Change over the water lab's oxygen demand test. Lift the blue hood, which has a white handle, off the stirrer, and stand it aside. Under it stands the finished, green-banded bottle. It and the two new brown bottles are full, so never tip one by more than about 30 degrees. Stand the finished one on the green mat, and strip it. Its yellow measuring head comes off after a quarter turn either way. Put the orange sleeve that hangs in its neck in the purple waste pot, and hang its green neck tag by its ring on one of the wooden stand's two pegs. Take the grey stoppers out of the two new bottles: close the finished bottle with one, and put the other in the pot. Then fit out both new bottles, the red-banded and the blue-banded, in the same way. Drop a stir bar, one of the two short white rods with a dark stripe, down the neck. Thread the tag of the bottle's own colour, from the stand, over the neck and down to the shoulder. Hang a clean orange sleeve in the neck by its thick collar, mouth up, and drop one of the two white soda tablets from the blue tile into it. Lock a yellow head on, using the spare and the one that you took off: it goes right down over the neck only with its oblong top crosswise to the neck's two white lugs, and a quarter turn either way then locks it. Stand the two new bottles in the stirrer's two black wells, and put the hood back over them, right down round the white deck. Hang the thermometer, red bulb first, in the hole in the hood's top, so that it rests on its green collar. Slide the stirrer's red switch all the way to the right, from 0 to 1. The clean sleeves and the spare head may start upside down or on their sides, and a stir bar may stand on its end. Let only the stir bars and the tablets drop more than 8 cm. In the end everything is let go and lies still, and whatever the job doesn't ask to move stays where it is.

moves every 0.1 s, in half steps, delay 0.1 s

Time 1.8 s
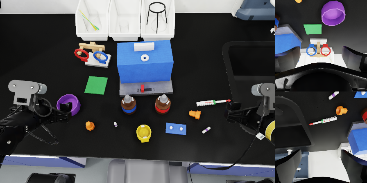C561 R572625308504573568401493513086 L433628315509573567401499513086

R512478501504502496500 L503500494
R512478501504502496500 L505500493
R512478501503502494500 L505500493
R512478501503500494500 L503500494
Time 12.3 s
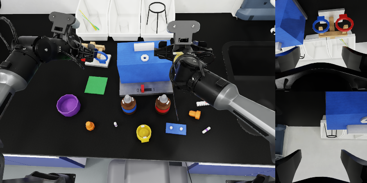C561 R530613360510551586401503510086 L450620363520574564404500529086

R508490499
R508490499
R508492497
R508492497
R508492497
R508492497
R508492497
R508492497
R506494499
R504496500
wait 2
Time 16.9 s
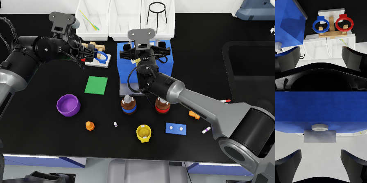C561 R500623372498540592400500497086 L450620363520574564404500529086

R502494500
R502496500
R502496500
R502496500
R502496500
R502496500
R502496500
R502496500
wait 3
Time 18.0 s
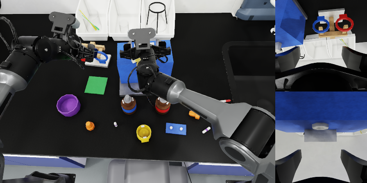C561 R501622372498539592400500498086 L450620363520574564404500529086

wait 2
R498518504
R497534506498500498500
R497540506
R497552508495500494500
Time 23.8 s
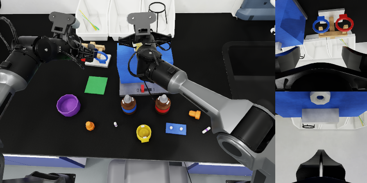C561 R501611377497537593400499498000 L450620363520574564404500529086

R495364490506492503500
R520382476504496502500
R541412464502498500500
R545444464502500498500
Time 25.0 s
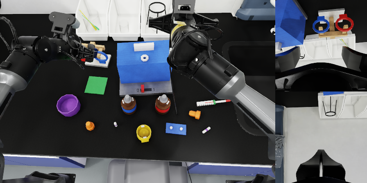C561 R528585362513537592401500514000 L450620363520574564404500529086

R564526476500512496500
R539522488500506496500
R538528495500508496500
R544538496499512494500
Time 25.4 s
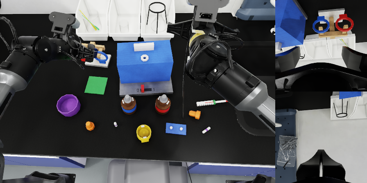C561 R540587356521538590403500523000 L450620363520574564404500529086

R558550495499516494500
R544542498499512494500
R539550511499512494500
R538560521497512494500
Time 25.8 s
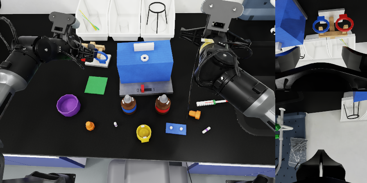C561 R550592354530538587406500533000 L450620363520574564404500529086

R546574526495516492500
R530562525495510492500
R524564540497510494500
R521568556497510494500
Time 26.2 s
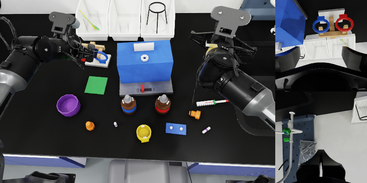C561 R559598355540538583410500543000 L450620363520574564404500529086

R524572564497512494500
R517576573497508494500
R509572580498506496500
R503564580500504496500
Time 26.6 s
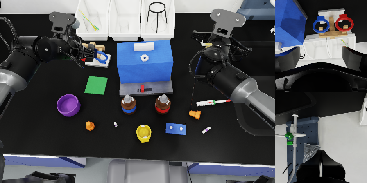C561 R564608364546538580413500550000 L450620363520574564404500529086

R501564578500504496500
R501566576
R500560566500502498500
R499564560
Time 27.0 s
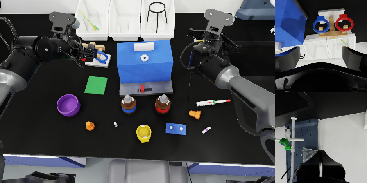C561 R565617376549538578415500553000 L450620363520574564404500529086

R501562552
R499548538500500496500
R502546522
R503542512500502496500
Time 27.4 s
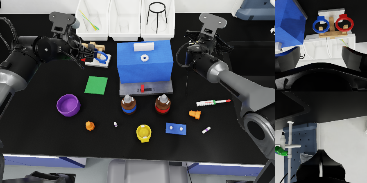C561 R565626383549539578416500554000 L450620363520574564404500529086

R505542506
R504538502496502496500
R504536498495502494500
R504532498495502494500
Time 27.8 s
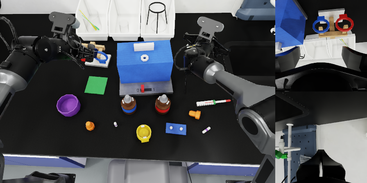C561 R565631384550538578416499554000 L450620363520574564404500529086

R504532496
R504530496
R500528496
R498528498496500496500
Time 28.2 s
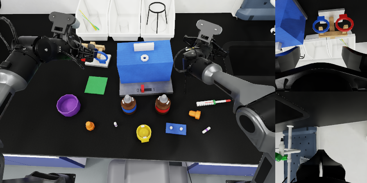C561 R565634384550539577416500554000 L450620363520574564404500529086

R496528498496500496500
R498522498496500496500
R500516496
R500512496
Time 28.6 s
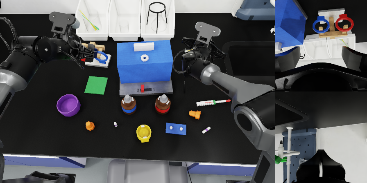C561 R565637385550540577416500554000 L450620363520574564404500529086

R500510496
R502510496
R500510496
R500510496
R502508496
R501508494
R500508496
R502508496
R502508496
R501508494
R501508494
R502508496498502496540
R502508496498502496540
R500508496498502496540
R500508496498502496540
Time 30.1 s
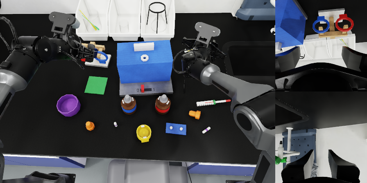C561 R565637385550540577416500554038 L450620363520574564404500529086

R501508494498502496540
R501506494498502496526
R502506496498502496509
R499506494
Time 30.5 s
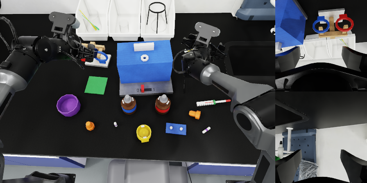C561 R565637385550540577416500554085 L450620363520574564404500529086

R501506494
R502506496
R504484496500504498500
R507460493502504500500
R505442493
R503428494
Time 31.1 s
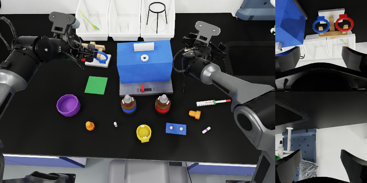C561 R565635385549540577416499554086 L450620363520574564404500529086

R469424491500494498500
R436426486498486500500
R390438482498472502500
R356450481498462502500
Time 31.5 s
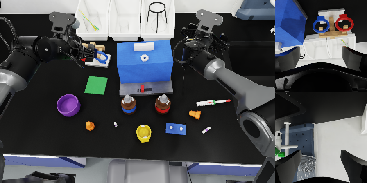C561 R560623384546540579414498551086 L450620363520574564404500529086

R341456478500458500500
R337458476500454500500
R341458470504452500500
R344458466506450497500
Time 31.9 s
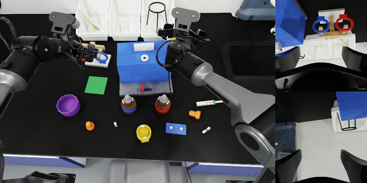C561 R535617381527541587405497531086 L450620363520574564404500529086

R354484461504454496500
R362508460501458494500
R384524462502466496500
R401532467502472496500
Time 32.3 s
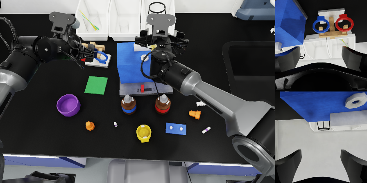C561 R514614374508539592401497510086 L450620363520574564404500529086

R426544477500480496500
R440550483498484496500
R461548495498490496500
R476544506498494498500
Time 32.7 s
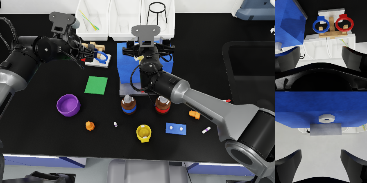C561 R503619371500539592400499500086 L450620363520574564404500529086

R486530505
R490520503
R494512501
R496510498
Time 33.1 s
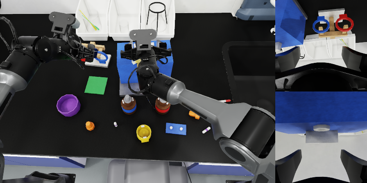C561 R501623372499539592400498499086 L450620363520574564404500529086

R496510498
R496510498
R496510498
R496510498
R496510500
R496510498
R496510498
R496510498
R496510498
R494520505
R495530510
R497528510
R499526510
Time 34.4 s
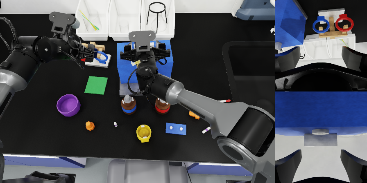C561 R501625372498539592400499498086 L450620363520574564404500529086

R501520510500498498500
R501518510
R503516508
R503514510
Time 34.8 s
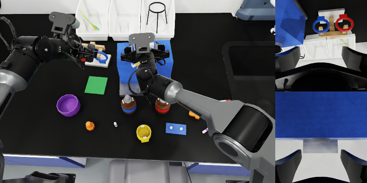C561 R500629374497539592400500497086 L450620363520574564404500529086

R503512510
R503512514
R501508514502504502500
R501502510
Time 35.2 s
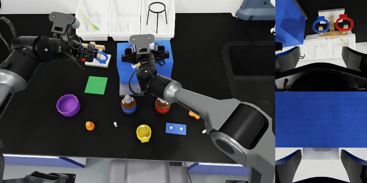C561 R501632376497540592400501497086 L450620363520574564404500529086

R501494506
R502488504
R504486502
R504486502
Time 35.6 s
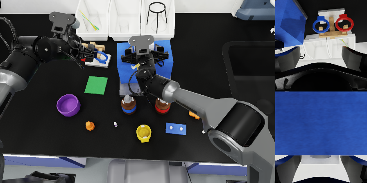C561 R500633376497540592400500497086 L450620363520574564404500529086

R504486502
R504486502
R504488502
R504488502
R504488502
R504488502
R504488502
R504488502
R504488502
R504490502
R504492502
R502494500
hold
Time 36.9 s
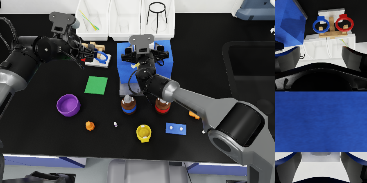C561 R501632377498539592400500498086 L450620363520574564404500529086

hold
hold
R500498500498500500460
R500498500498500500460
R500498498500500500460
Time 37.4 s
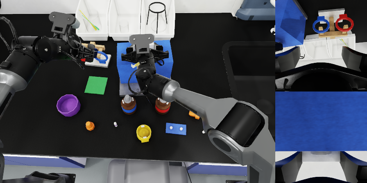C561 R501632377498539592400500498076 L450620363520574564404500529086

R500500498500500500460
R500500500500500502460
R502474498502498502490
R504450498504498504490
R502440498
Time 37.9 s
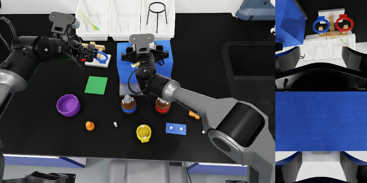C561 R501631377498539592400499498076 L450620363520574564404500529086

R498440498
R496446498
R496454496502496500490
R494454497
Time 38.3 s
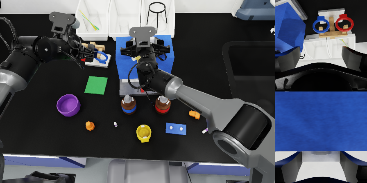C561 R501624377498538592400498499076 L450620363520574564404500529086

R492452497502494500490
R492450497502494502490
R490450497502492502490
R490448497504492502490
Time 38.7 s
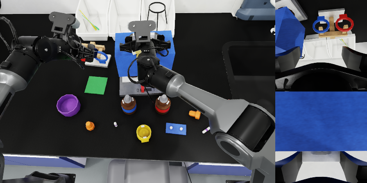C561 R501618376498538592400498498076 L450620363520574564404500529086

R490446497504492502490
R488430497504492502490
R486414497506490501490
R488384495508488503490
